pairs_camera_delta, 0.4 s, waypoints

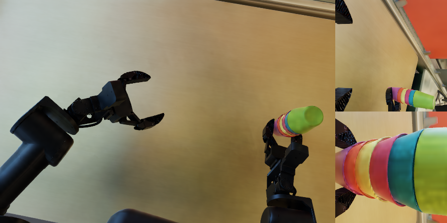R 382 47 1021, 28 -72 64, 95 31 -7, 66. L -25 -44 872, 81 -20 55, 34 93 -16, 105. Camera 1093, 0 -18 -98

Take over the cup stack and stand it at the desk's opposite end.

R: position x=+89 y=+27 z=+9 rotation rx=+0.3 ry=+3.3 rz=+15.5 grip=-18 | L: position x=+0 y=+0 z=+0 rotation rx=+0.1 ry=+0.1 rz=-0.1
